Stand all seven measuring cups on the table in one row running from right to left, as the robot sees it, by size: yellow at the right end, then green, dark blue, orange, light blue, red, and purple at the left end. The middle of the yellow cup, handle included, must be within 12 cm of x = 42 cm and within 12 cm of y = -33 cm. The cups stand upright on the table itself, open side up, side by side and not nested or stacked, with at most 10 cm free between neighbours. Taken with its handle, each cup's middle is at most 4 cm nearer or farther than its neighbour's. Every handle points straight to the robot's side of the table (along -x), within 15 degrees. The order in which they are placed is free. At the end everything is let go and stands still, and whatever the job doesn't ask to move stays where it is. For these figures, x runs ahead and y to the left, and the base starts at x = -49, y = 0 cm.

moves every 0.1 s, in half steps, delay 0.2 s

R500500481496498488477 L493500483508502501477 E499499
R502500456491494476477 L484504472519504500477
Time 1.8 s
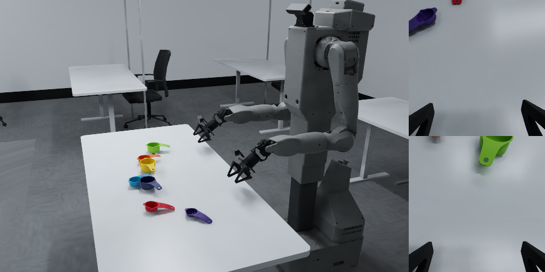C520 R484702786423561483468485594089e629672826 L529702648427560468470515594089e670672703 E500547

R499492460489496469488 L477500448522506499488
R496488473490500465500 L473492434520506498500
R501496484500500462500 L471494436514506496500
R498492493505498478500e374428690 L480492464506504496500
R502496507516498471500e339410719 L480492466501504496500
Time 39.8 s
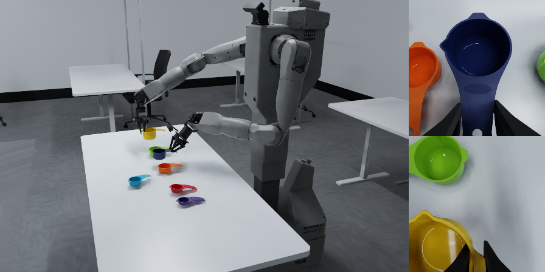C520 R402695786510587452403498476014e486605859 L450701732437574477468502595033e586667706 E500547

R509540499 L502522501e512502533
R501522496 L500514494e512502542
R496514499 L504514501501496498490
R499510497 L508516528
R501512496 L503512516
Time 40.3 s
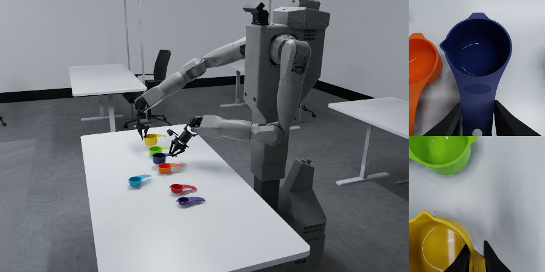C520 R404706787514587453404500471014e486611853 L451707732438574475465502594033e589668716 E500547

R505516497 L501508504e507498523
R503518499 L500510500e510498528
R503514499 L504512506
R503508497 L506508515
R501502496 L504502508
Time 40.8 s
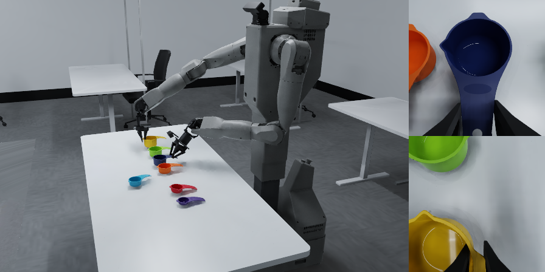C520 R404709787514587453404500472014e486613851 L451710733438575476465502594033e589668719 E500547

L503502505
L503500505
L503502505
L503500505
L503500503
L503500503
L503500503
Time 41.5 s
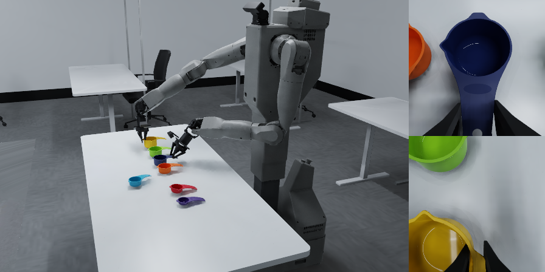C520 R404709787514587453404500472014e486613850 L451710734438575476465502594033e590669720 E500547

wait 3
R500498500500500500521 L502500501500500500526
R500498500500500500521 L500500500500500500526
R500496500500500500519 L499498497500500500518
L494490494
L495490496
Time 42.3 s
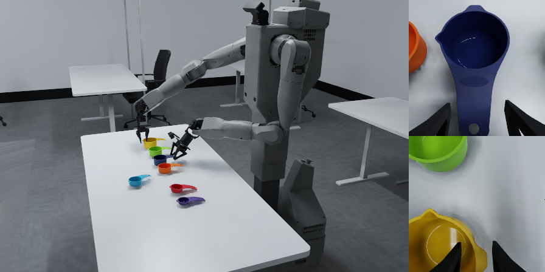C520 R404710787514587453404500472033e486613850 L452711735439575477466501594056e590669720 E500547

L497492497
L497494497
R500486500 L499484497
R500472500 L498472499
R500466500 L492456485
R493462508 L484446472503498499500e489494513
R489466507 L474458451504496495509e475492511
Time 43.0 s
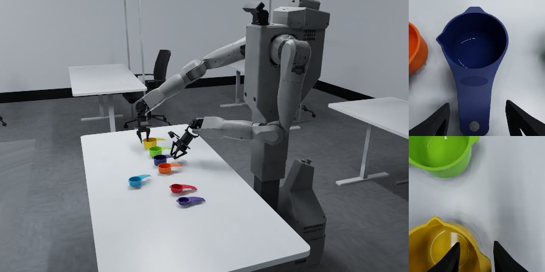C520 R406708785515587453405500470034e486612852 L452708735439576477467502594057e589668720 E500547

R492470506 L464472442504494493509
R495474503 L460480441504496493505
R498480499 L474486464
R499478504499500502532 L475488460501494496500
R504474506501500503532 L470494450502490494500
